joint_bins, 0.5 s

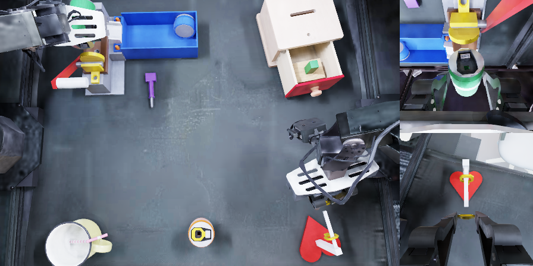R joints 7 -12 41 31 67 68, -140 -235 127, -47 -13 -87, -27 96 0, 24. L joints 27 -14 38 36 57 -82, 226 239 159, 54 1 -84, 0 100 1, 53. Camera -108 3 744, 18 0 -98, -2 -100 0

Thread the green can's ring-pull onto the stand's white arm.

142 128 131 131 119 138 0 128 132 129 131 124 124 47
